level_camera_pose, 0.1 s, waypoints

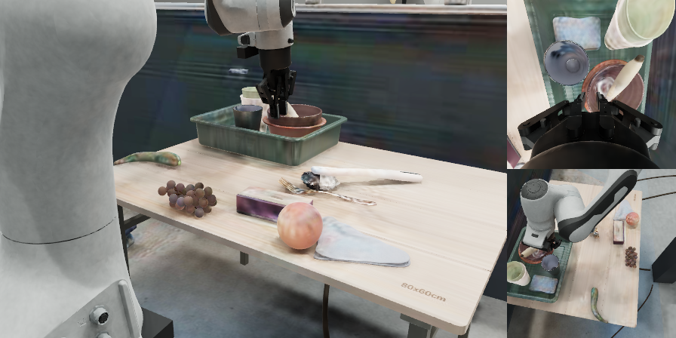R 63 252 1105, 9 99 12, 64 -15 75, 24. Camera 363, 0 35 94, 100 0 0
R516563526509599512564485575024

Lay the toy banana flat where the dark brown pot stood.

R519555527497599516567490573026
